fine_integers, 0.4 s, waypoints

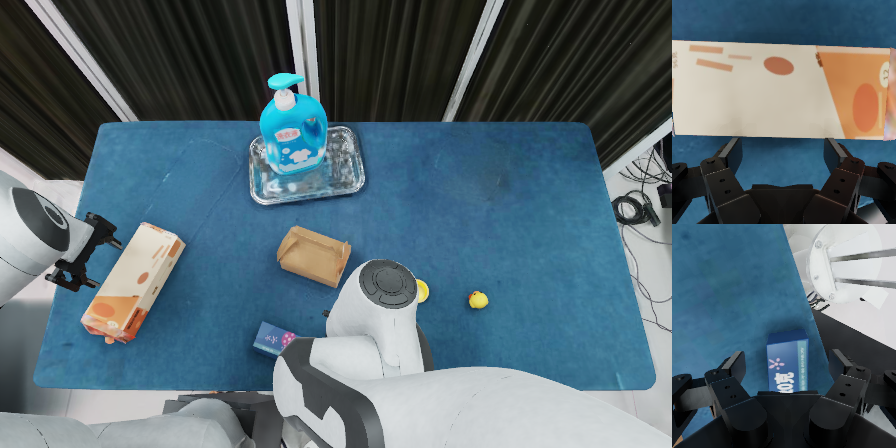R 168 31 69, -21 17 -96, -94 24 25, 74. L 291 501 63, -6 -12 -99, -97 25 2, 72. Camera 117 19 863, 36 5 -93, 11 -99 -1
16783,3053,6916,18557,-24244,-4077,7383,29069,50078,6296,18507,-23860,957,7209

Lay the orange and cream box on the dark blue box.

16738,3269,6652,18700,-24232,-4075,7400,29882,49362,6349,18374,-24151,1185,7194
